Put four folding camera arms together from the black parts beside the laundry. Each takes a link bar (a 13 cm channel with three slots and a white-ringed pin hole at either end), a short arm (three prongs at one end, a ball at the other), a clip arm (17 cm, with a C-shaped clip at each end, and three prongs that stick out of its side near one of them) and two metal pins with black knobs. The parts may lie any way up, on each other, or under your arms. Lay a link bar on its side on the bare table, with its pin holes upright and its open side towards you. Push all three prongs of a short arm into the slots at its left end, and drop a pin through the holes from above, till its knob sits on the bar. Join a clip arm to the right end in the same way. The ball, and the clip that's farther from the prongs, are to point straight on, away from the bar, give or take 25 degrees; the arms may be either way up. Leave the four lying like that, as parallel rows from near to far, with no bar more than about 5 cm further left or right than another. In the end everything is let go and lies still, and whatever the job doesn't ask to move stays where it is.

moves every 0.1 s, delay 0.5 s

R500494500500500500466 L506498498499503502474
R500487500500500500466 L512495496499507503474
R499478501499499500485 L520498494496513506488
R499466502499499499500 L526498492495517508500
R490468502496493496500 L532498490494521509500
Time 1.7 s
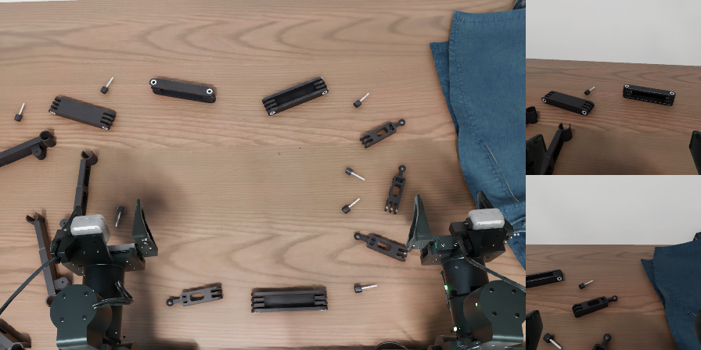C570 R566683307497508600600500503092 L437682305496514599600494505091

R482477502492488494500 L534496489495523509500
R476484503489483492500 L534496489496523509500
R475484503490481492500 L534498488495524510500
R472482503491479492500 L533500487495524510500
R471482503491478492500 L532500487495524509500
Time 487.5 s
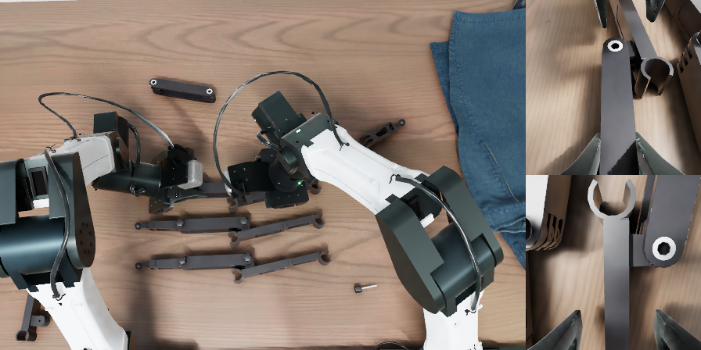C570 R497720323468595496479497598043 L467720324581559500501498400019

R496483504502500501500
R495478505503500502500
R493468512505500503500
R491460517506501504500
R499468516503505499500
R509481513498508494500
R517494514496512490500
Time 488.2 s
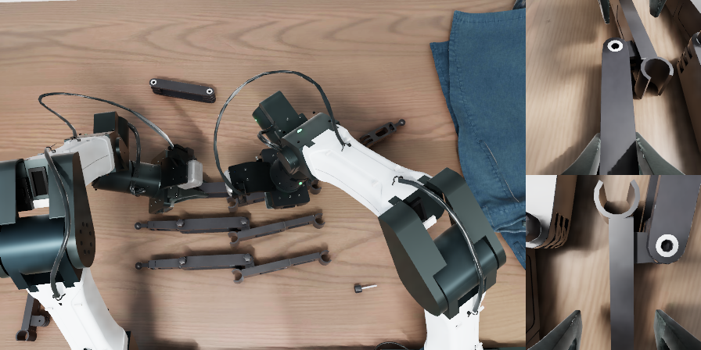C570 R498719322468595495480499598043 L467720324581559500501498400019

R520501519497515488500
R521508520497516485500
R523514519496517484500
R524516519496517483495
R526515520496517482495
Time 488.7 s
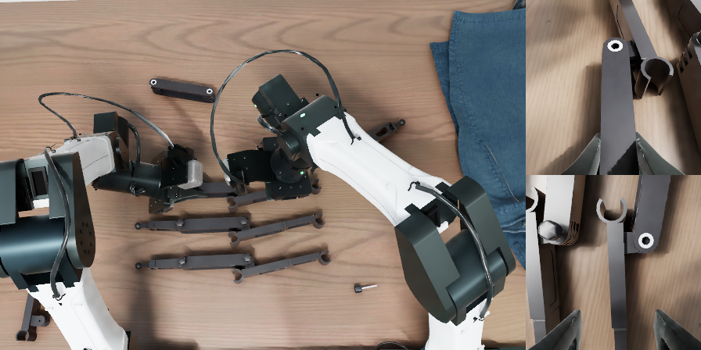C570 R499709322470595494484501599043 L467720324581559500501498400019

R526514521497517482500
R526515521498516482500
R527515520498516481500
R527515519498516481500
R528515519498516480500
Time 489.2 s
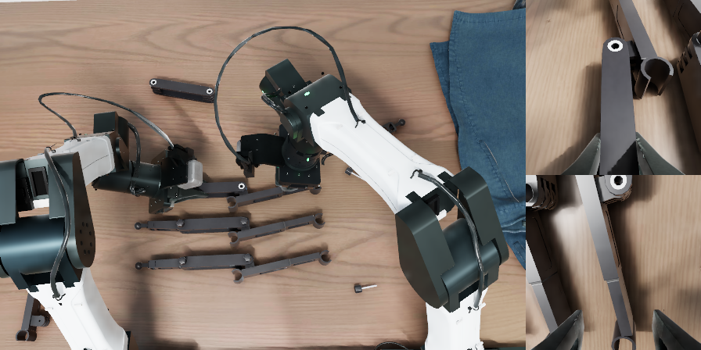C570 R508708326484598491504510599040 L467720324581559500501498400019

R529515519499516480500
R529516520499515480500
R528515519500513481500
R522514516501510485500
R519512512501508486500
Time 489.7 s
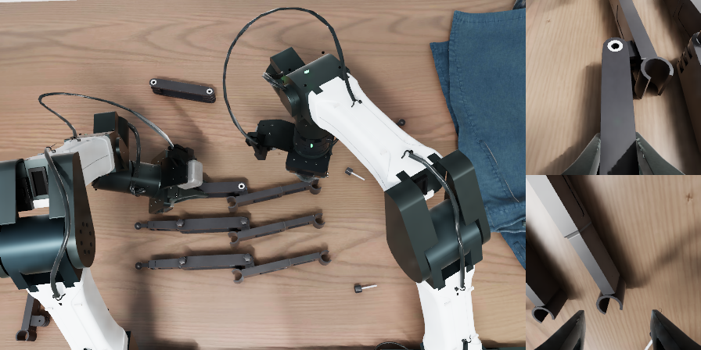C570 R517709330502599486527513595039 L467720324581559500501498400019

R518510510500507486500
R517510509500506487500
R513511509500504490500
R513511508500503490500
R513510508500503490500
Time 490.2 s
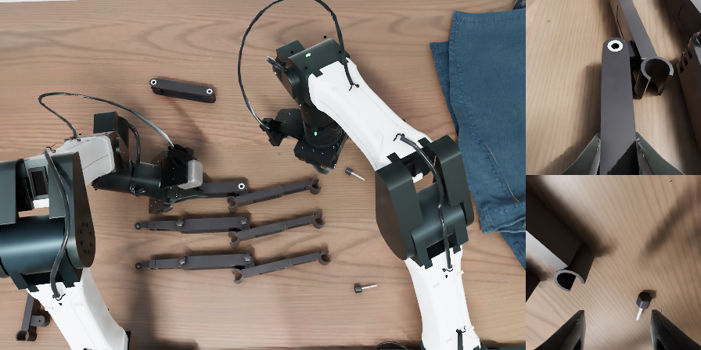C570 R526711333517597481545510589039 L467720324581559500501498400019

R514511507499503489500
R515511508499503489500
R513511508500502491500
R510511508500501493500
R507510507500500494500
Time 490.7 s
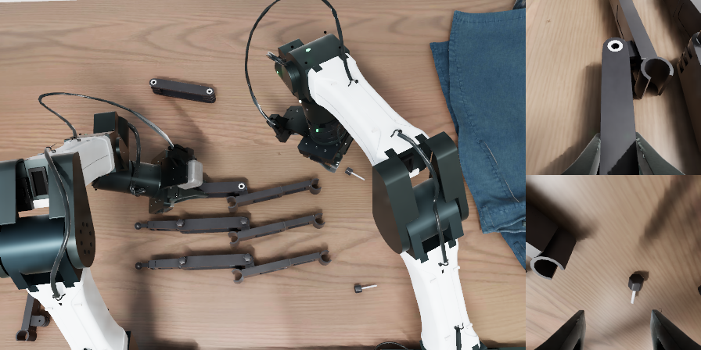C570 R530710333525594478552506585039 L467720324581559500501498400019

R506510507500500495500
R505511507500499495500
R505511506500499495500
R505509504499499496500
R503505503
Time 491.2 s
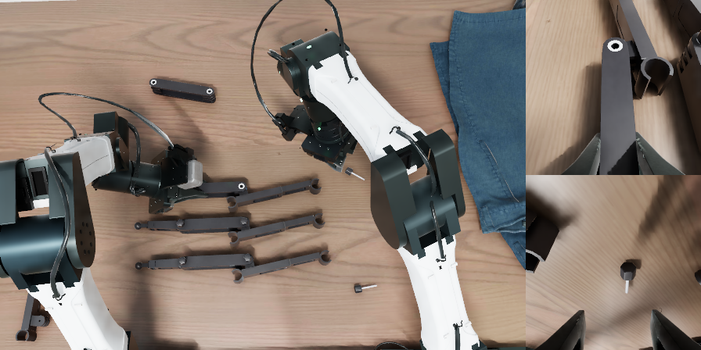C570 R533710334530593476556503583039 L467720324581559500501498400019

R501501503
hold
hold
hold
hold
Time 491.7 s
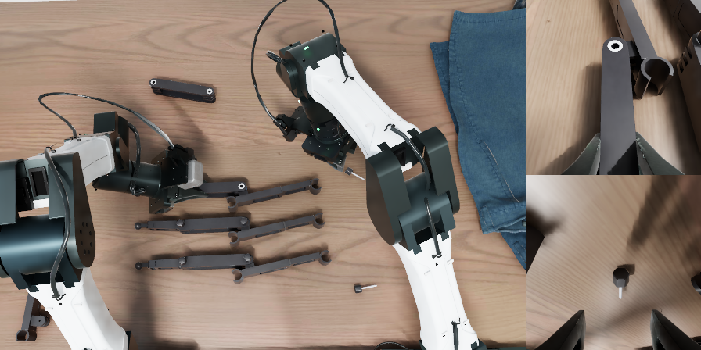C570 R534713335533591476556502583039 L467720324581559500501498400019

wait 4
R502503498
R504506497501499501500
R505509494500500500500
R507508490498500499500
R505505493
R504506496
R504506497
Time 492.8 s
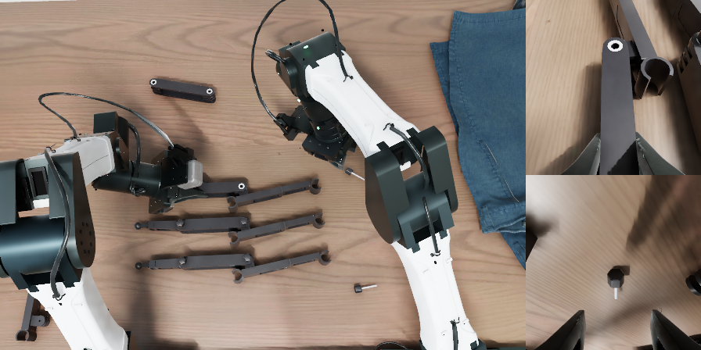C570 R534713335534591476556501583039 L467720324581559500501498400019

R504505497
R503503497
R503503498502499501500
R502504499502498501500
R502503499502498501500
